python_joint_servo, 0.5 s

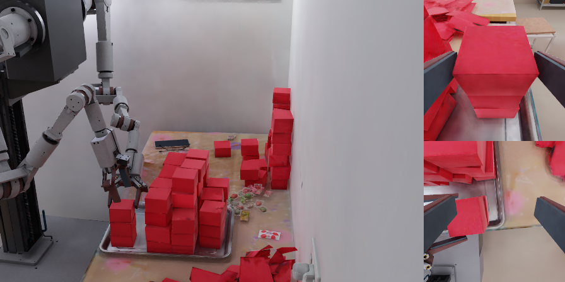R joints 113 -72 -81 -117 21 127 2, 389 -407 208, 25 1 -97, -3 -100 -2, 78. L joints -97 -113 155 -69 -21 34 28, 359 -341 124, 12 -88 -47, -99 -14 0, 75. Camera 886 -1699 990, -17 90 -41, 98 18 0
right.servo_j([1.972, -1.253, -1.407, -2.041, 0.370, 2.212, 0.042])
right.gripper.move(0.078)
left.servo_j([-1.687, -1.971, 2.703, -1.210, -0.370, 0.591, 0.492])
left.gripper.move(0.075)

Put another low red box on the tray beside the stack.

left.servo_j([-1.677, -1.962, 2.706, -1.352, -0.307, 0.717, 0.417])
left.gripper.move(0.078)
